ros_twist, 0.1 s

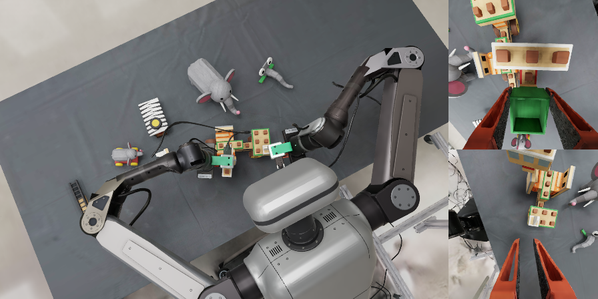R 246 -129 229, 16 29 -94, 96 -28 7, 21. L 342 85 179, 0 -23 -97, -84 53 -13, 52. Camera 151 139 1281, 18 -10 -98, -49 -87 0

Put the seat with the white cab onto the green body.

right_twist: {linear: {x: 0.000, y: 0.000, z: 0.000}, angular: {x: 0.00, y: 0.00, z: 0.00}}
right_gripper: {position: 0.021}
left_twist: {linear: {x: 0.021, y: -0.059, z: 0.010}, angular: {x: 0.00, y: 0.00, z: 0.00}}
left_gripper: {position: 0.039}
